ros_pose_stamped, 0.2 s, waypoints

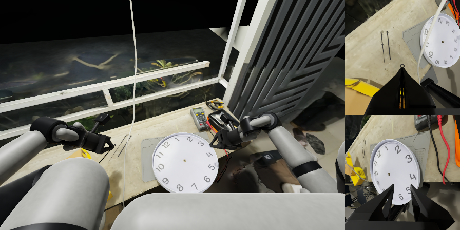R 436 -140 107, 15 54 -83, 19 -84 -51, 39. L 409 297 134, 31 -41 -86, -40 -88 27, 4. Base. Camera 66 61 684, 69 -2 -72, 0 -100 2
right_pose: {position: {x: 0.4364, y: -0.1402, z: 0.1067}, orientation: {x: -0.954, y: -0.070, z: -0.098, w: 0.273}}
right_gripper: {position: 0.0394}
left_pose: {position: {x: 0.4086, y: 0.2966, z: 0.1341}, orientation: {x: 0.948, y: -0.172, z: 0.198, w: 0.178}}
left_gripper: {position: 0.0035}
base: {forward: 0.0000, left: 0.0000, turn_left: 0.000}

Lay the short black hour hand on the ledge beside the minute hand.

right_pose: {position: {x: 0.4371, y: -0.1427, z: 0.1069}, orientation: {x: -0.955, y: -0.069, z: -0.098, w: 0.271}}
right_gripper: {position: 0.0400}
left_pose: {position: {x: 0.4393, y: 0.3145, z: 0.1251}, orientation: {x: 0.951, y: -0.161, z: 0.208, w: 0.163}}
left_gripper: {position: 0.0000}
base: {forward: 0.0001, left: 0.0000, turn_left: -0.002}
